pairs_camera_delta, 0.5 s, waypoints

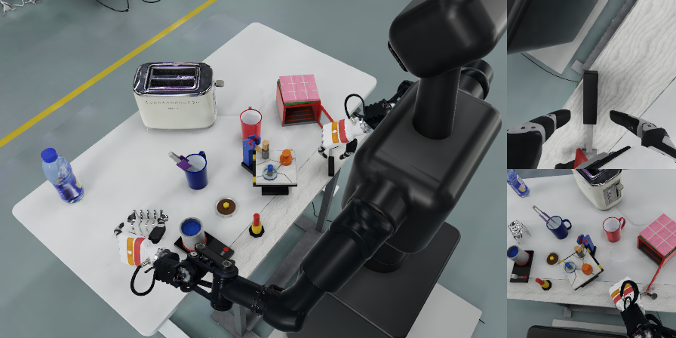R 251 -37 1357, 0 64 77, -100 -5 5, 38, tips -16 103 204, -18 163 211, -23 117 143, -43 121 142, -62 127 142. L -301 150 1143, -3 -48 88, -100 3 -2, 88, tips -1 93 182, 5 204 188, 14 135 130, 34 139 128, 53 146 127. Camera 1135, 0 -59 -81

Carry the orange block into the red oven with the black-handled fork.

R: position x=+0 y=+19 z=+16 rotation rx=-0.8 ry=+0.1 rz=+1.1 grip=-3 | L: rotation rx=+0.0 ry=+0.1 rz=+0.0 grip=+6 thumb thumb_x=+0 thumb_y=+0 thumb_z=+0 index index_x=+0 index_y=+0 index_z=+0
